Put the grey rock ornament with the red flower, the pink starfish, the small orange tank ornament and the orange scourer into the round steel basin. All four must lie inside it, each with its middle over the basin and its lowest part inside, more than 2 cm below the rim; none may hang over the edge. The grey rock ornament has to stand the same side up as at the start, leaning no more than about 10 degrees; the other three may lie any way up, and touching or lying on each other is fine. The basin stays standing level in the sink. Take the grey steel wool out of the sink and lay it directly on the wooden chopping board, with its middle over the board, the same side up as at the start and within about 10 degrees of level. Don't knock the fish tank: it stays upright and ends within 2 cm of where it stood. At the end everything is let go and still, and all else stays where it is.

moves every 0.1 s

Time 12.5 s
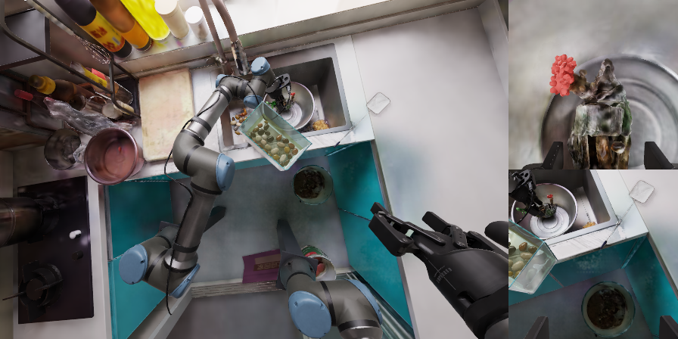C582 R562582238509588546598499483087 L524719366546588491512484402068

L500441492480473476500
L496431487477472475500
L493428484476475475500
L490431482477478477500
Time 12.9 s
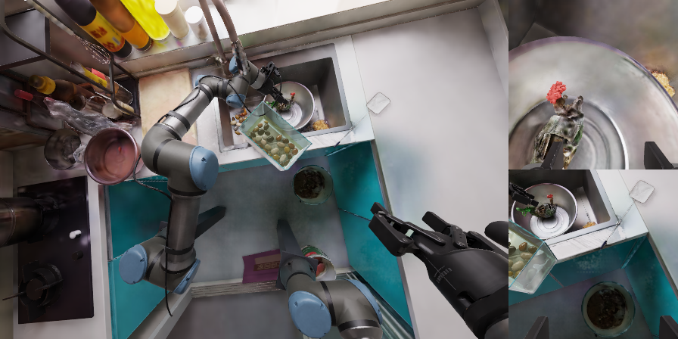C582 R562582238509588546598499483087 L522696361573567488533450420068

L490442484481484481500
L492460489487490488500
L496480495495496495500
L498493499
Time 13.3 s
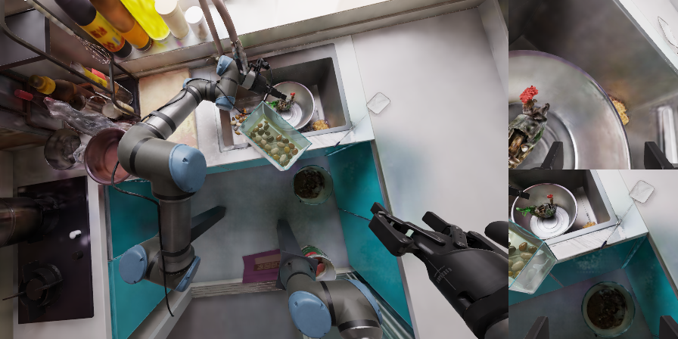C582 R562582238509588546598499483087 L520683357583555488534434433068

L500498501
L500498501
L500498501
hold
L499499500499499500500
L498500499497498501500
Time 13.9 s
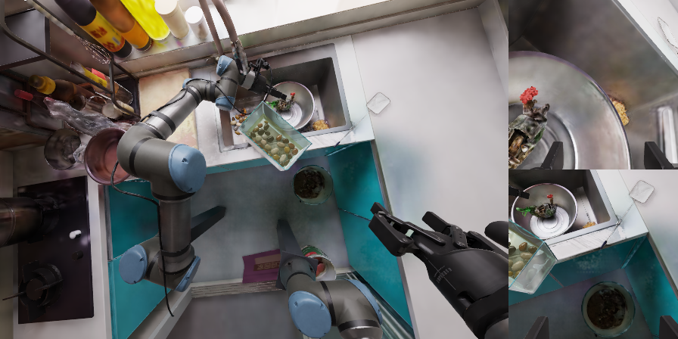C582 R562582238509588546598499483087 L519683357583555488535434434068

L496502498494495502500
L493504496490493504500
L491505495487490505500
L488506493484488506500
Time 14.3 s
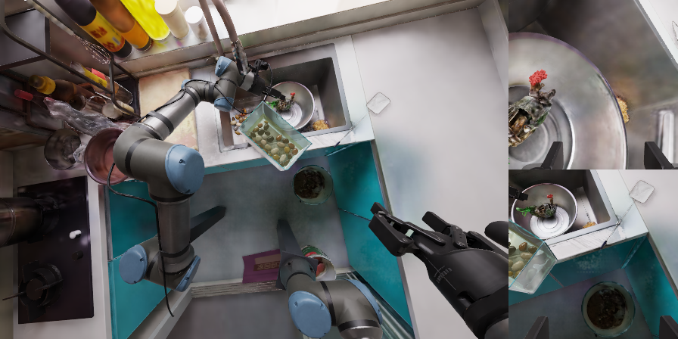C582 R562582238509588546598499483087 L517685356581558489544428446068

L487508492482486507500
L485509490480484508500
L484509489478483508500
L482509487477481509500
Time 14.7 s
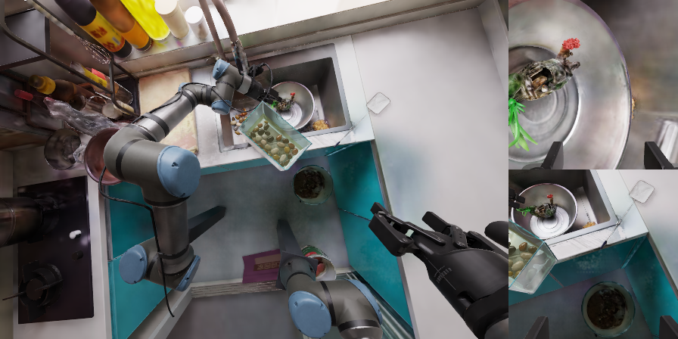C582 R562582238509588546598499483087 L511688352576564490560424476068

L481510486477480509500
L480510485477479510500
L480510485477478510500
L479509484477478510500
